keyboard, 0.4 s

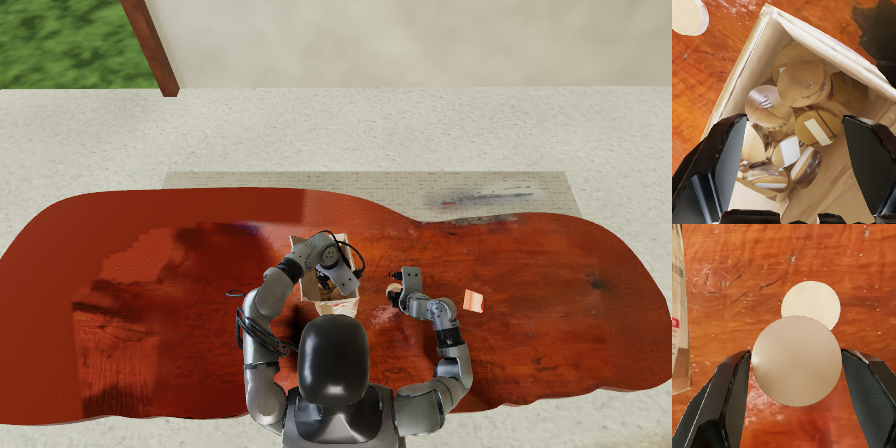R 159 1030 462, -17 81 56, 98 20 1, 49. L -12 940 463, 18 98 -3, -80 13 -59, 56. Camera 1117, -1 82 57, 100 2 0

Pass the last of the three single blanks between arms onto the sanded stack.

R> d1 f3 k1 l4 x6 L> a4 f3 i1 j2 x1
